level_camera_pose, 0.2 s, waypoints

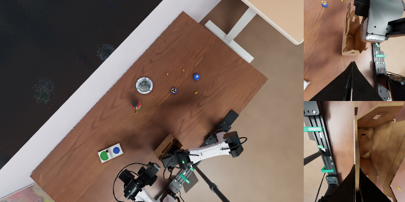R 132 1186 -157, -3 100 -4, -75 0 67, 3. L 6 1140 -231, 53 76 38, 74 -18 -65, 0. Camera 1345, -1 99 13, 100 1 0
R533796211497600496425500567003 L502785192553576538574482435000

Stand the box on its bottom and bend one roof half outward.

R531797212498600495424502566000 L502785192553576538573482434000
